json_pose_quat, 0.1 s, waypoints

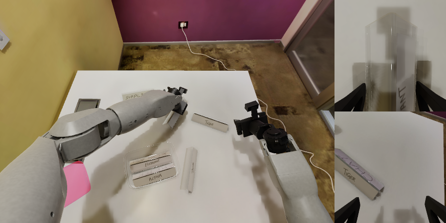R 525 -279 186, 76 7 -64, 24 -95 19, 80. L 675 10 32, 28 -16 -95, -47 -88 1, 61. Base. Head 0 58. Camera 161 58 838, 53 1 -85, 0 -100 -1
{"right": {"position": [0.525, -0.279, 0.186], "rotation": [0.035, 0.893, 0.152, 0.422], "gripper": 0.080}, "left": {"position": [0.675, 0.010, 0.032], "rotation": [0.045, 0.957, -0.240, 0.157], "gripper": 0.061}, "base": [0.000, 0.000, 0.000], "head": [0.000, 1.016]}

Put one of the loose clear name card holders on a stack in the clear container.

{"right": {"position": [0.539, -0.249, 0.173], "rotation": [-0.005, 0.894, 0.261, 0.365], "gripper": 0.079}, "left": {"position": [0.676, 0.011, 0.108], "rotation": [0.046, 0.955, -0.237, 0.173], "gripper": 0.057}}
